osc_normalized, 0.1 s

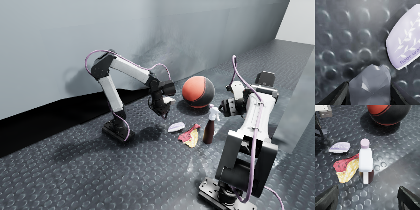R 215 -180 278, 47 64 -61, 81 -58 1, 63. L 201 157 87, 24 -7 -97, -18 -98 3, 43. Camera -457 -352 691, 65 54 -54, 64 -77 0

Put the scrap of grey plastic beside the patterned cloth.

[0.000, 0.000, 0.000, 0.000, 0.000, 0.000, -0.41, -0.078, -0.124, -0.024, -0.005, -0.003, -0.002, 0.18]
